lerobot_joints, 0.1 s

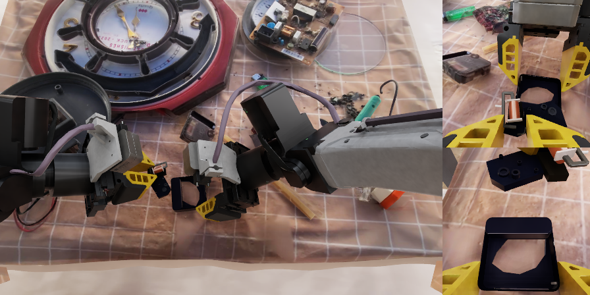R joints 38 110 50 2 -45 -47, 227 54 19, -15 79 -59, 98 18 -2, 56. L joints -4 71 24 -10 52 50, 233 134 74, 28 -80 -53, -94 -34 2, 15. Camera 47 5 550, 44 4 -90, 5 -100 -2
{"right_j1.pos": 38.4, "right_j2.pos": 109.8, "right_j3.pos": 49.8, "right_j4.pos": 2.0, "right_j5.pos": -45.4, "right_j6.pos": -47.4, "right_grip.pos": 59, "left_j1.pos": -4.4, "left_j2.pos": 71.4, "left_j3.pos": 24.2, "left_j4.pos": -10.1, "left_j5.pos": 51.7, "left_j6.pos": 49.5, "left_grip.pos": 16}

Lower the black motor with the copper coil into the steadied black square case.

{"right_j1.pos": 38.9, "right_j2.pos": 110.2, "right_j3.pos": 48.7, "right_j4.pos": 3.7, "right_j5.pos": -44.0, "right_j6.pos": -47.2, "right_grip.pos": 54, "left_j1.pos": -4.3, "left_j2.pos": 71.3, "left_j3.pos": 23.7, "left_j4.pos": -9.9, "left_j5.pos": 54.4, "left_j6.pos": 50.7, "left_grip.pos": 10}
